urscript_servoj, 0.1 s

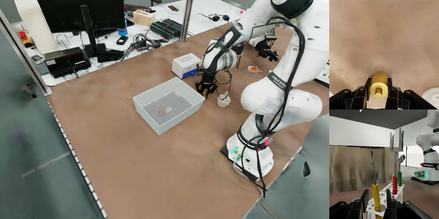R joints -13 53 41 -113 41 95 -143, 256 -124 159, -84 54 4, 54 84 1, 35. L joints -51 16 27 -149 -9 152 22, 368 406 18, -14 11 -98, -61 -79 0, 32. Camera -57 1133 788, 48 -45 -76, -62 -78 7
servoj([-0.2253, 0.9250, 0.7121, -1.9805, 0.7081, 1.6662, -2.4967]) # right
rq_move(153) # right
servoj([-0.8892, 0.2785, 0.4712, -2.5945, -0.1502, 2.6516, 0.3846]) # left
rq_move(164) # left

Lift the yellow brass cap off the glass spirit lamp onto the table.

rq_move(151) # right
servoj([-0.8877, 0.2785, 0.4702, -2.5945, -0.1539, 2.6528, 0.3886]) # left
rq_move(99) # left
